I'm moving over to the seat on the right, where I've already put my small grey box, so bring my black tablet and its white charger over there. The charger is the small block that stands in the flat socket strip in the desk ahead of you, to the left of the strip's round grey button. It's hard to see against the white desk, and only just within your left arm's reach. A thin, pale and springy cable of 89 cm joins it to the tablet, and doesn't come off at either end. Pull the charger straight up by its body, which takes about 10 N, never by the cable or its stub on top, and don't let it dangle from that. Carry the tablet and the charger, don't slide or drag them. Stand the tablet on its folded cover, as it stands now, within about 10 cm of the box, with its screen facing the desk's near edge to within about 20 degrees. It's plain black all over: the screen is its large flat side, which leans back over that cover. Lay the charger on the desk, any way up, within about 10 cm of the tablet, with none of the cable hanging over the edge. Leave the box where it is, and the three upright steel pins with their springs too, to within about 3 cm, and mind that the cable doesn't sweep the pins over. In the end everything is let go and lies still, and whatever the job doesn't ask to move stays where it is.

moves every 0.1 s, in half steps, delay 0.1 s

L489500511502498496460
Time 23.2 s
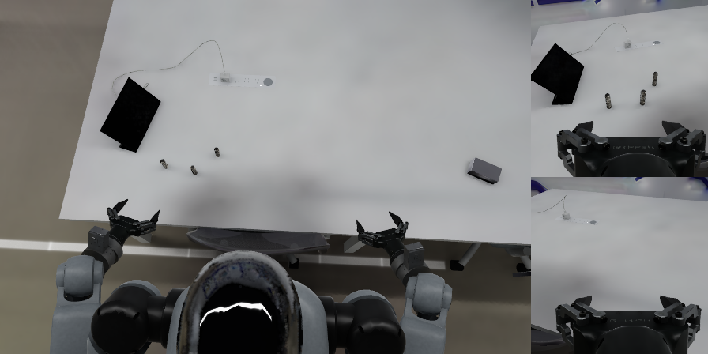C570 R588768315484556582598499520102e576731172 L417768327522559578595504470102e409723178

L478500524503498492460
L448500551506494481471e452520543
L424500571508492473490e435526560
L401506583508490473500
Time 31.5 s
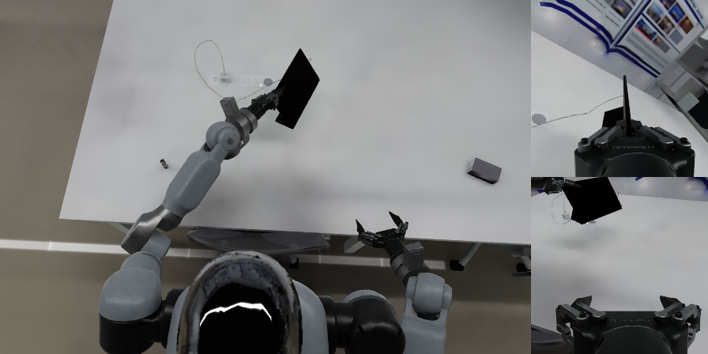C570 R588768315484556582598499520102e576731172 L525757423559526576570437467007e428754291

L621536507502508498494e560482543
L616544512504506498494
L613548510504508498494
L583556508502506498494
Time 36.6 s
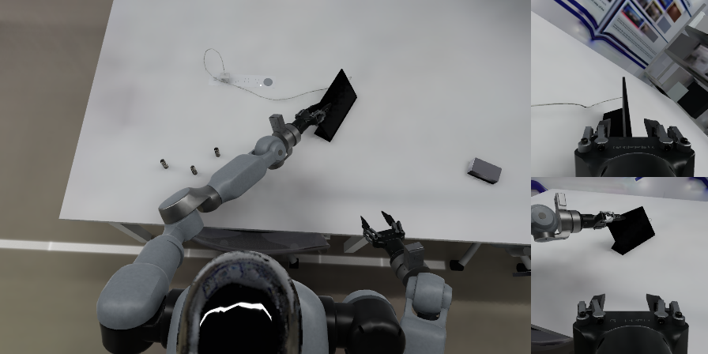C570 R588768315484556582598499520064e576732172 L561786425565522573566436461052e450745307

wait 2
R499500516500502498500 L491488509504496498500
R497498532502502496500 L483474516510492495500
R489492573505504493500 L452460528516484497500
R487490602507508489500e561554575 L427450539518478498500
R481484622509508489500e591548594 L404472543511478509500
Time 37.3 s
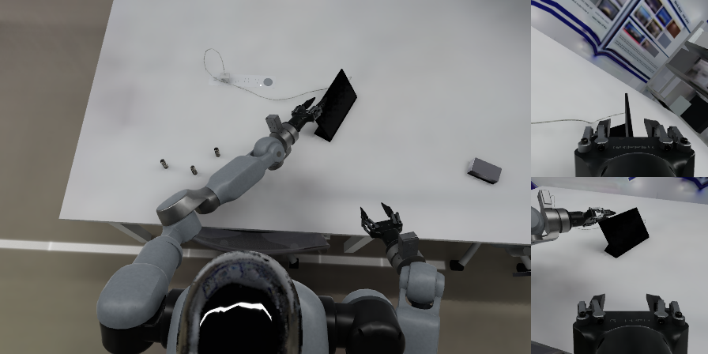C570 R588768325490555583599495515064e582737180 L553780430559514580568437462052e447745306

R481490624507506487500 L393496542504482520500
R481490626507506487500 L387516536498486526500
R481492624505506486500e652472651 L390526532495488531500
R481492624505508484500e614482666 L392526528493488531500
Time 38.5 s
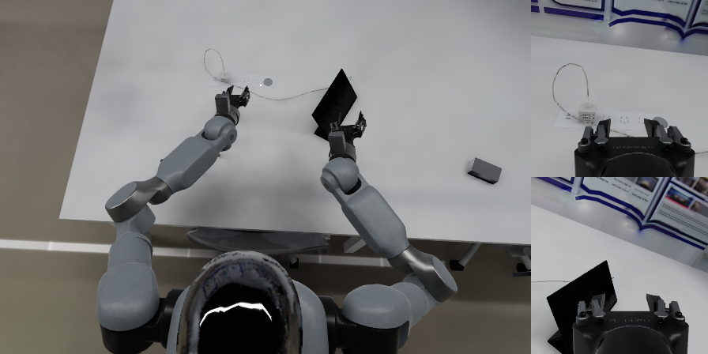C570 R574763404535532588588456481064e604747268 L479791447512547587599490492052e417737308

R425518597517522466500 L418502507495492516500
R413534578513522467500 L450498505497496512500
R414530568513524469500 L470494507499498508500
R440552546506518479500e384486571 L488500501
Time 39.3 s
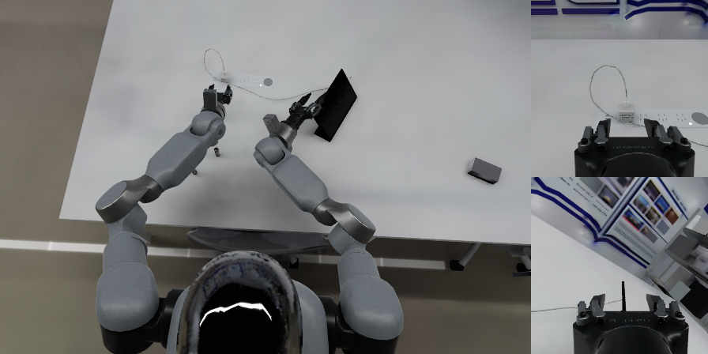C570 R552776425560507580566439456064e565749296 L466791448504550586600499496052e413735308

R500504502
hold
hold
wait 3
R502504498496502500471
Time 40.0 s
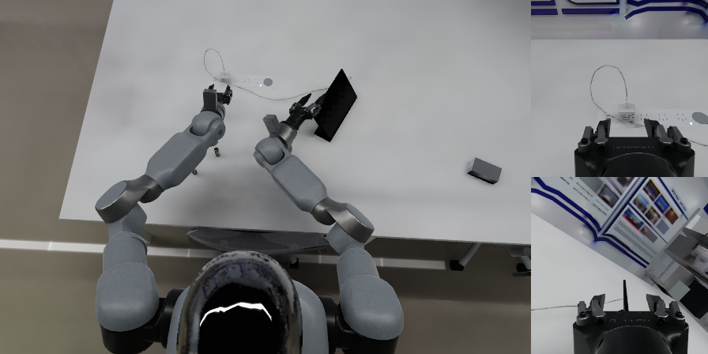C570 R553777426560507580566439456064e564749296 L466791448504550586600499496052e413735308

R506508495496502502471
R515518493494506505480
R525530488490510505494
R527536485488512505500
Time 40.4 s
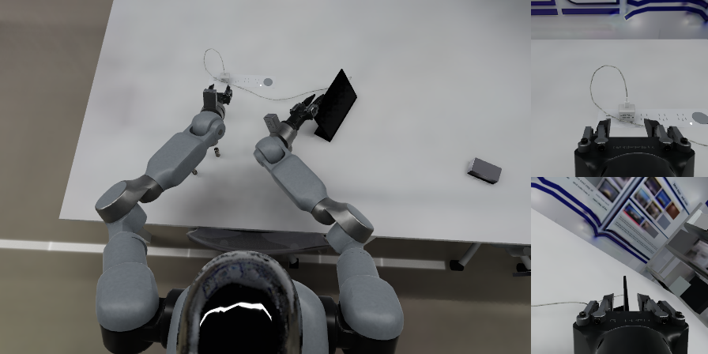C570 R554779425562511578566438456036e564749297 L466791448504550586600499496052e413735308

R527536485489510507500e503494508
R523532486489508507500e507492509
R521516492492508501500
R514510495496506500500
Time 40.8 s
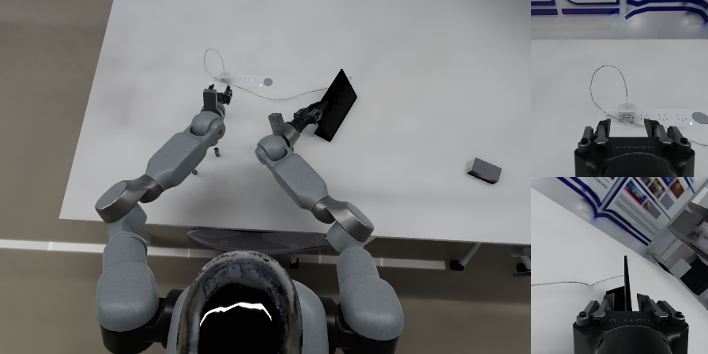C570 R559785422566519572565438457035e563748297 L466791448504550586600499496052e413735308

R508510497
R508506497
R504504498e509494505
R502502498e507494505
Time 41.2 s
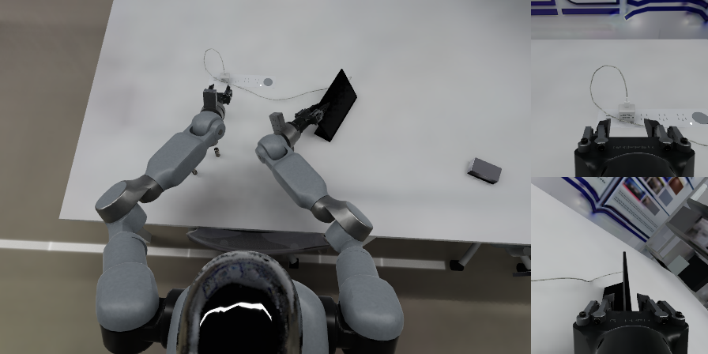C570 R560787422567521571565438456035e563748298 L466791448504550586600499496052e413735308

R504496502
hold
hold
hold
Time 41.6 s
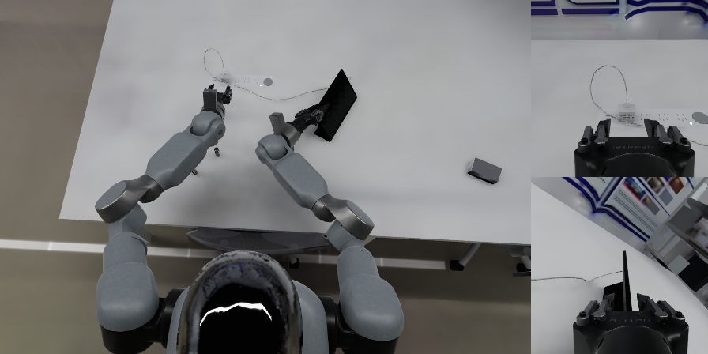C570 R560787422567520571565437456035e564747298 L466791448504550586600499496052e413735308

hold
hold
R500500500498500502466
R498500500498500502466
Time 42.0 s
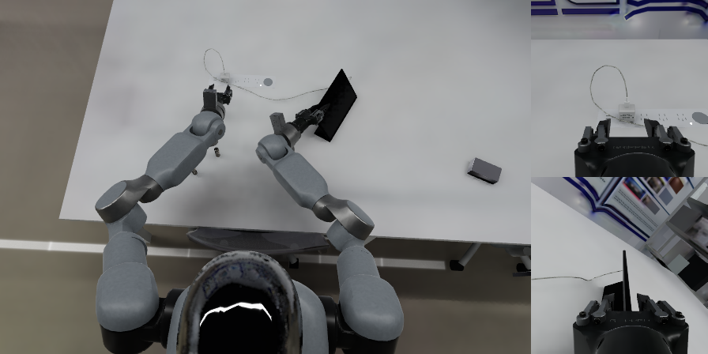C570 R560787422568521571565437457029e564747298 L466791448504550586600499496052e413735308

R500498500500500500477
R498502500500500500494
R498502500500500500494
R498502500500500500494
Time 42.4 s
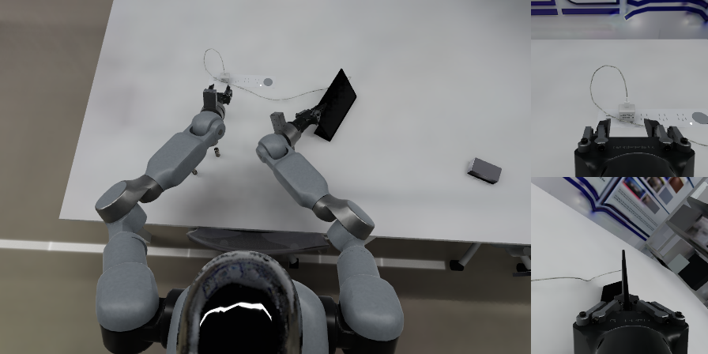C570 R560786422568521571565438456007e564747298 L466791448504550586600499496052e413735308

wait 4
R500488500
R500476500
R520446498500502502494
R542416498
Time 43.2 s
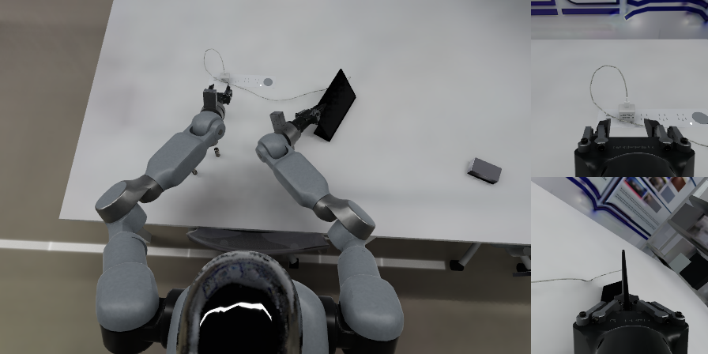C570 R560785421567523570566438458007e566747298 L466791448504550586600499496052e413735308

R588408500508508499494
R614422500510512501494
R632434496508514501494
R634436494508514501494e575478489
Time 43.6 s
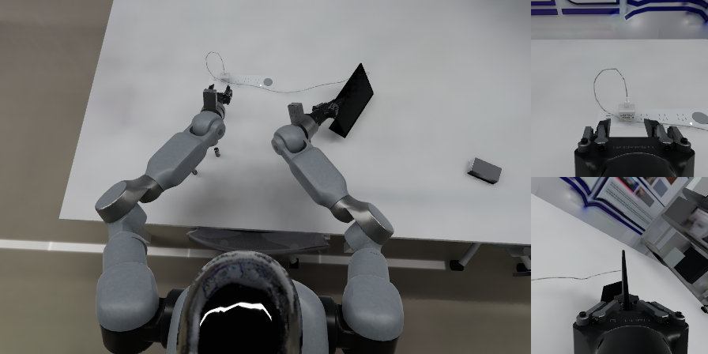C570 R577774420570524567565440453007e577746296 L466791448504550586600499496052e413735308

R628438494508512501494
R624436495510512499494
R604442496510510499494
R586450496508510499494
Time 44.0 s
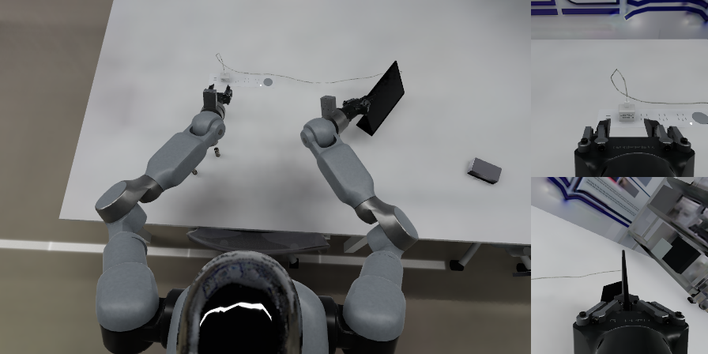C570 R604766419575523562562443446007e591742293 L466791448504550586600499496052e413735308

R558458499506506499494
R538464501506504497494
R520472502
R510476503
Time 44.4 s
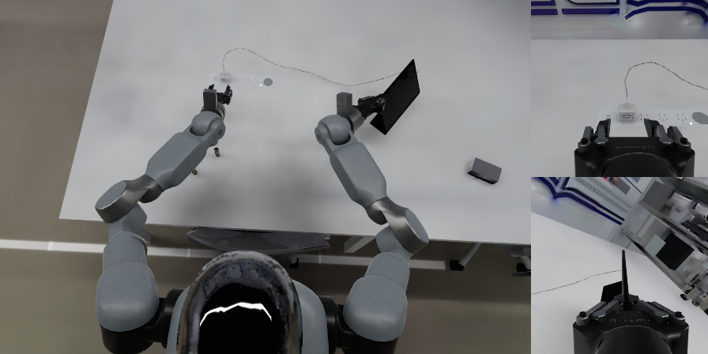C570 R611763418577523560561444444007e595741291 L466791448504550586600499496052e413735308

R508476503
R510476501
R510476501
R508480501
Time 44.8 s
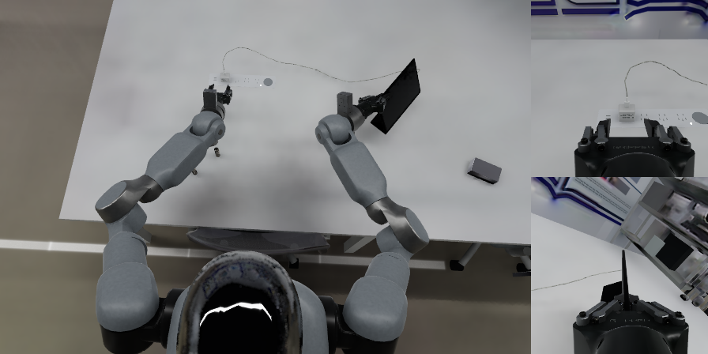C570 R611762418577522560561444443007e595741291 L466791448504550586600499496052e413735308

R502488502
R500494500
hold
hold
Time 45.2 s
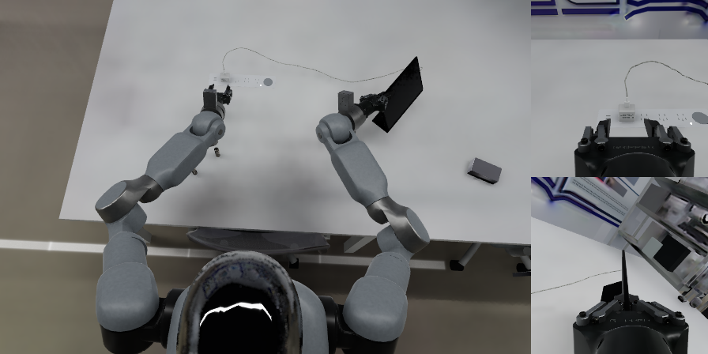C570 R612761418577521560560445442007e595740292 L466791448504550586600499496052e413735308

hold
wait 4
L501506508
L502512518
L505528536
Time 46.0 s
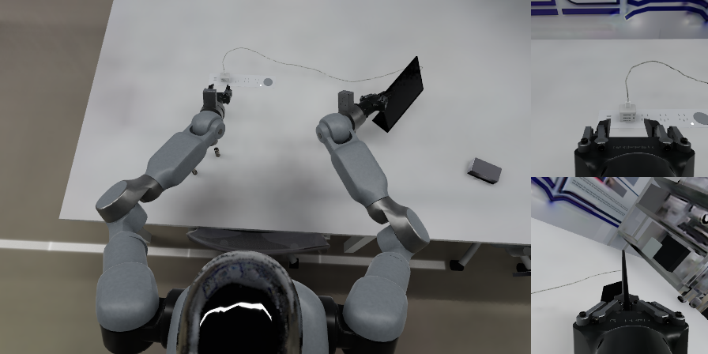C570 R612760418577521560560445442007e596740292 L466791449503550586600500496052e415735309

L507540550502498500500
L499546552
L493548551
L488540545
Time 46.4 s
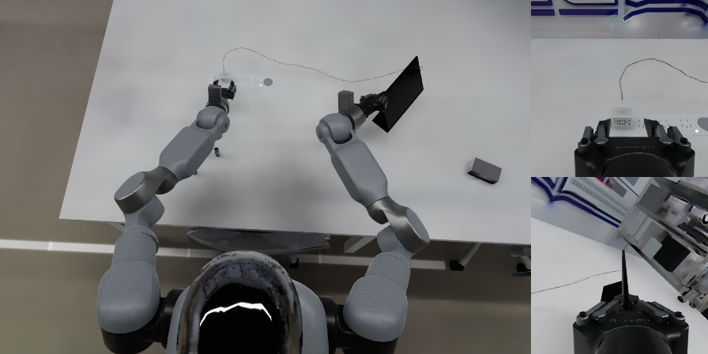C570 R612760418577521560560445442007e596740292 L469798459504549587600499496052e427733314

L487534535
L486530525
L486524521
L487518513
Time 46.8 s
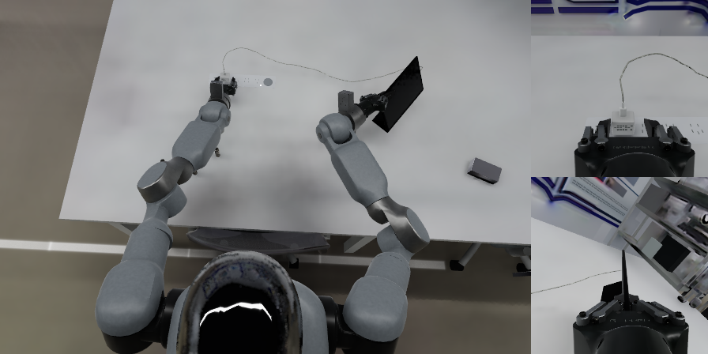C570 R612760418577521560560445442007e596740292 L470803466504549587600499496052e442729320

L487512507
L488510503
L494504501
L494504499e494502499
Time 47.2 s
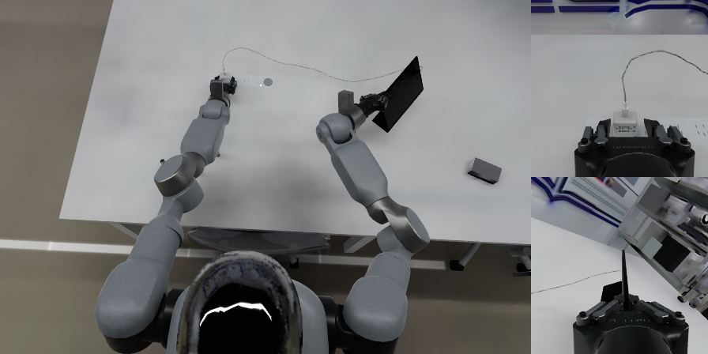C570 R612760418577521560560445442007e596740292 L469805468503549587600499497052e452725322

L496504498
L502502498
L506500499
hold
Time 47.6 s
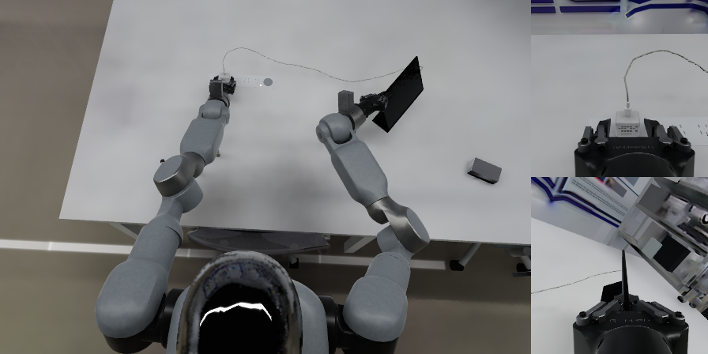C570 R612760418577521560560445442007e596740292 L468805468503549587600500497052e452725322

hold
hold
hold
L498500500500500500460
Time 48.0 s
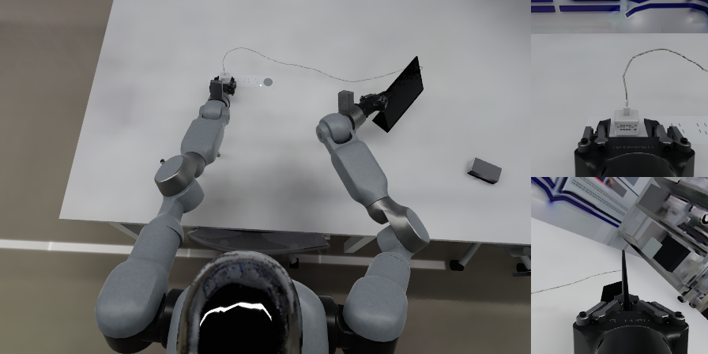C570 R612760418577521560560445442007e596740292 L468805468503549587600499497052e452725322

L498500500500500500460
L498500500500500500460
L502500500500500500465
L502500500500500500465
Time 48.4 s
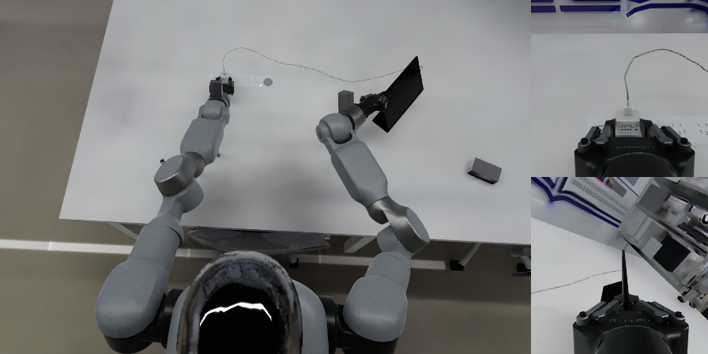C570 R612760418577521560560445442007e596740292 L468805468503549587600499497036e452725322

L502500500500502500465
L500494500
L500490500
L502478500
L502472500
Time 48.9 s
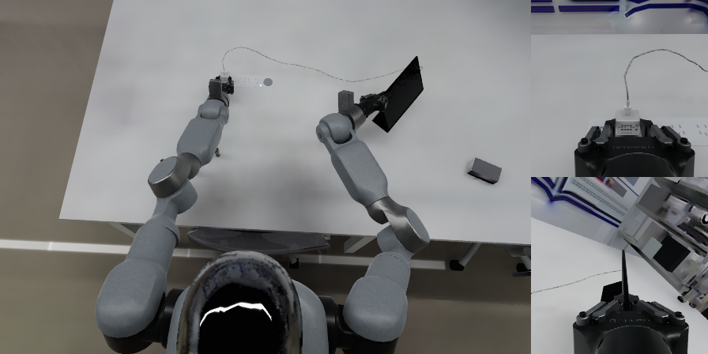C570 R612760418577521560560445442007e596740292 L468804468503550587600500496036e446727321

L509460489
L516450478
L518458460
L525470447
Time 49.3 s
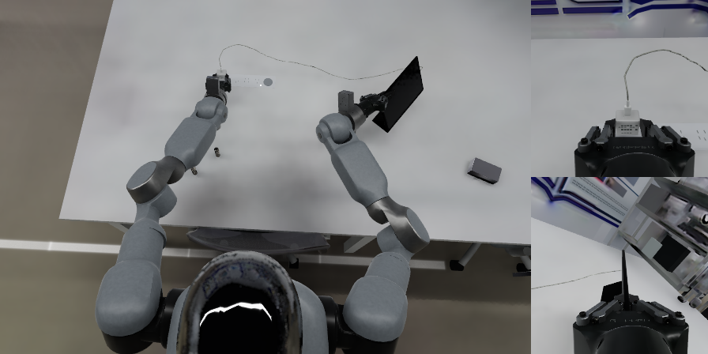C570 R612760418577521560560445442007e596740292 L466795464502550587600500498036e431730318

L524486456
L520488474
L509490491
hold
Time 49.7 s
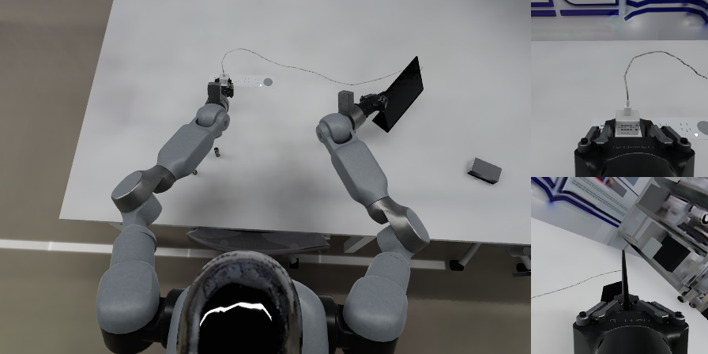C570 R612760418577521560560445442007e596740292 L469794458504549587600500496036e423733314

hold
hold
hold
hold
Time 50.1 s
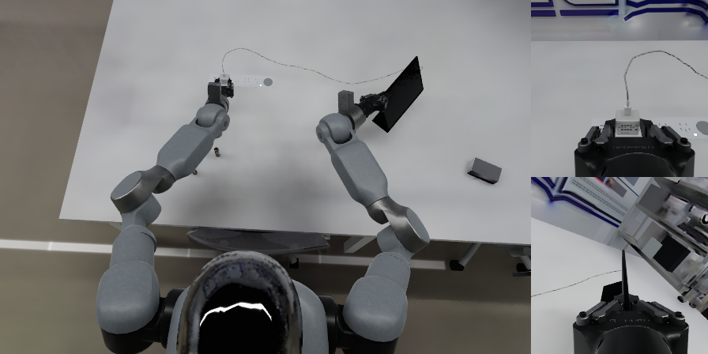C570 R612760418577521560560445442007e596740292 L469794457504549587600499496036e423733313

hold
R513502491498504500494 L509490493
R524506482498508500494 L521478484
R552514457498518500494 L557454469499506494490
R575522437498526500494 L584436456497510492490
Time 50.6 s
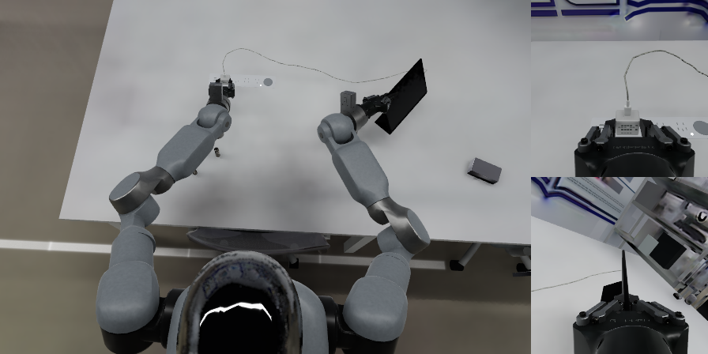C570 R616761415580521556557444440007e596741291 L471791455503550586600499496036e422733313

R587526422496530500494 L610434450497520486490
R589526416496532500494 L624440448494528482490
R584526412496532500494 L618452447492528483490
R580528408496534500494 L622452449494530480490e506508495
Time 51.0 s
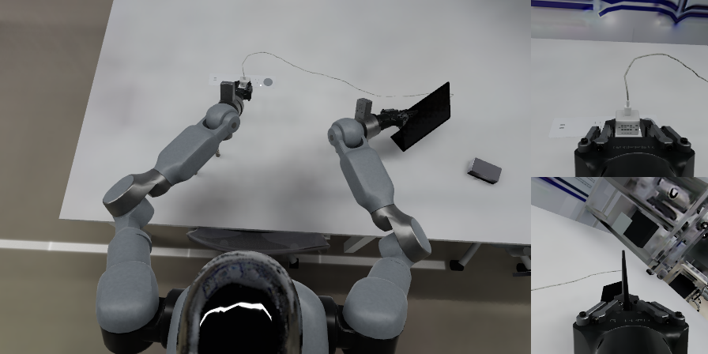C570 R632765400590522537542442430007e596744286 L492781444520553582598489483036e418734311

R578528405496534500494 L624450448494530480490e510506501
R571530401496534500494 L620456447492530481490
R565538394496536502494 L622452447492530481490
R560540390494538503494 L620452449492528481490
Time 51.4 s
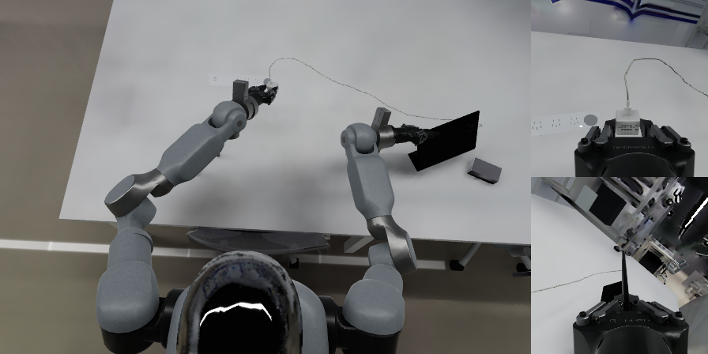C570 R648767381597520514523441423007e589752280 L517772434545553572589474463036e420734312

R554538389494538505494 L622454449492530481490
R548536387494538505494 L618454449492530481490
R538542394494536505494 L610460452492528483490e527470528
R529548401494532505494 L610464452492528483490e531466531
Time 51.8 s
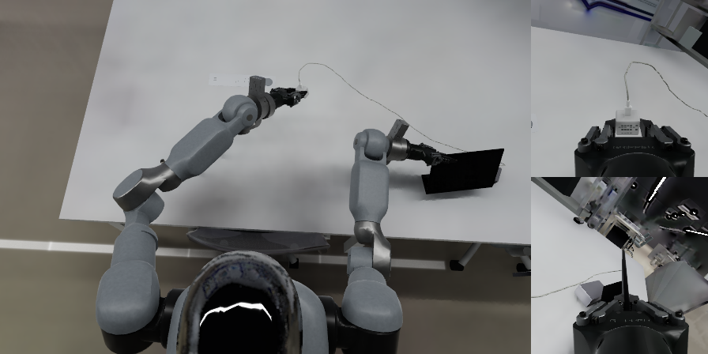C570 R660772360597519486501440420007e575758279 L542763423566549556575459448036e426731316

R515552440496520504494 L589470464495522488490
R504552474498508504494 L572478469495516490490
R498536496 L546486480497512492490
R496522502e481500508 L529492487498508496490e504468520
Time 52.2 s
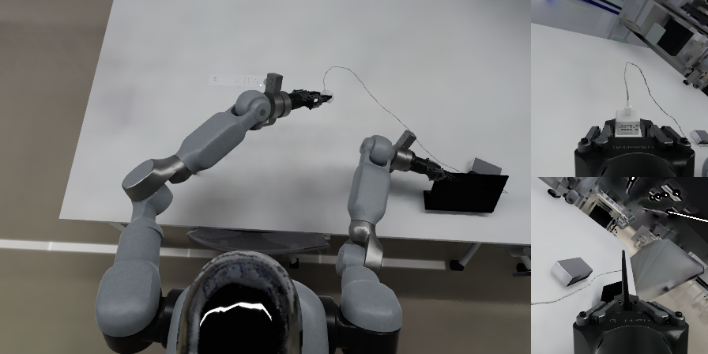C570 R663781349594521474492438422007e569759279 L559756415579544544562450439036e432727320

R496514502e481500508 L512498497e495470516
R494510503
R498502504
R498502504
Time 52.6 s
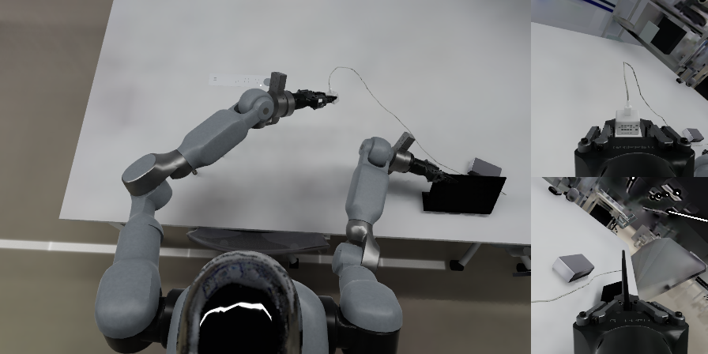C570 R663783349594521474492438422007e567759280 L562756414580544541560449438036e432723322

R498502504
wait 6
R500504500
R500510500
R500512500
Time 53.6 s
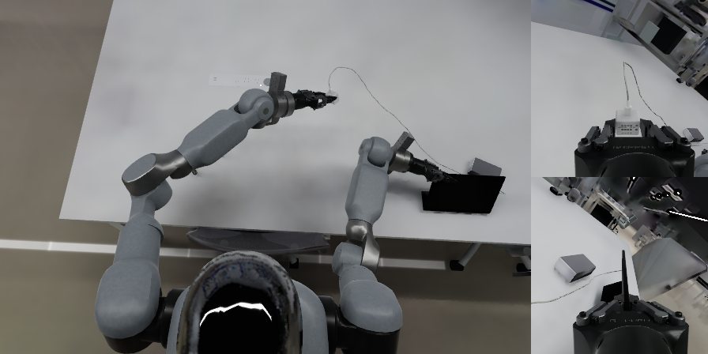C570 R663784349594521474492438422007e567759280 L562756414580544541560449438036e432723322

R500510500
R500510500
R502510500e489498507
R502510500e487498509
